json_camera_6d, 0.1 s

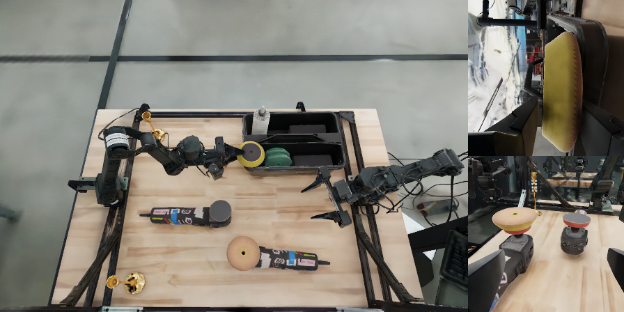R 232 146 867, -95 31 2, -28 -87 40, 79. L 24 -7 1010, 99 -8 9, -5 43 90, 27. Camera 1040, -1 -42 -91
{"right": {"position": [0.232, 0.146, 0.867], "rotation": [-0.138, -0.380, -0.915, -0.276, -0.872, 0.404], "gripper": 0.079}, "left": {"position": [0.024, -0.007, 1.010], "rotation": [0.113, 0.900, -0.422, -0.047, 0.429, 0.902], "gripper": 0.027}}

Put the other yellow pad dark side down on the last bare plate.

{"right": {"position": [0.232, 0.146, 0.867], "rotation": [-0.138, -0.380, -0.915, -0.276, -0.872, 0.404], "gripper": 0.079}, "left": {"position": [0.024, -0.008, 1.009], "rotation": [0.111, 0.899, -0.423, -0.038, 0.429, 0.903], "gripper": 0.000}}
